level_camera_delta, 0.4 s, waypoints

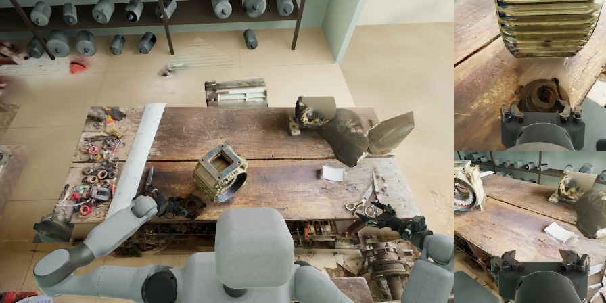R 560 1089 409, -41 60 68, 85 -1 53, 89. L -234 1243 495, 47 79 40, 65 0 -76, 73. Camera 1285, -2 84 55, 100 3 0

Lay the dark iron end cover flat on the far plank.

L504525504500500500499
